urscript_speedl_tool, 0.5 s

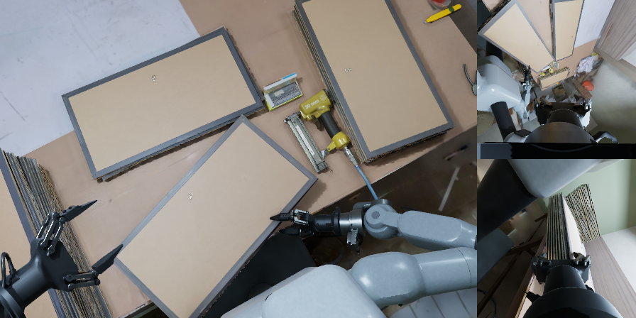R 116 1307 112, -92 38 0, -36 -87 34, 89. L -215 720 62, 59 52 62, -39 -49 78, 89. Camera 1363, 0 97 23, 100 0 0

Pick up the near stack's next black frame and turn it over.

speedl(in_tool([0.019, -0.032, -0.053, -0.01, -0.01, 0.00]), a=5) # right
rq_move(1) # right
speedl(in_tool([0.000, 0.000, 0.000, 0.00, 0.00, 0.00]), a=5) # left
rq_move(0) # left
